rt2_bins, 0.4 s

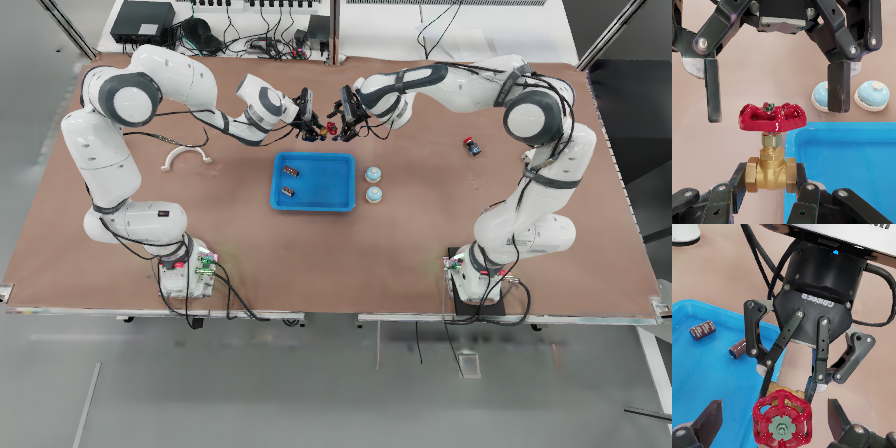R 454 12 191, -2 72 -70, 94 24 23, 84. L 461 46 147, 2 -71 -71, -100 -2 -1, 39. Camera -313 -11 1170, 37 0 -93, 2 -100 1

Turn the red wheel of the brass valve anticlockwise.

0 128 128 128 128 128 128 1 128 128 128 128 128 128 255
